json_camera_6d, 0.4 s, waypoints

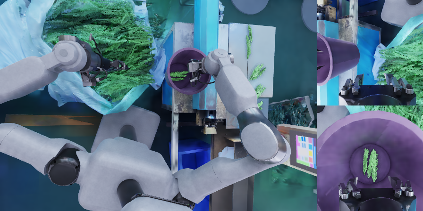R 171 -190 956, -20 -6 98, -17 -98 -10, 73. L -168 -175 798, 36 -7 93, -93 2 36, 49. Camera 1717, 18 5 -98
{"right": {"position": [0.171, -0.190, 0.956], "rotation": [-0.965, 0.184, -0.188, -0.169, -0.981, -0.096], "gripper": 0.073}, "left": {"position": [-0.168, -0.175, 0.798], "rotation": [0.043, 0.997, 0.059, -0.931, 0.019, 0.365], "gripper": 0.049}}

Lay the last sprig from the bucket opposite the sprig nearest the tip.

{"right": {"position": [0.138, -0.194, 1.116], "rotation": [-0.952, 0.172, -0.252, -0.156, -0.984, -0.084], "gripper": 0.073}, "left": {"position": [-0.168, -0.175, 0.798], "rotation": [0.043, 0.997, 0.059, -0.931, 0.019, 0.365], "gripper": 0.049}}
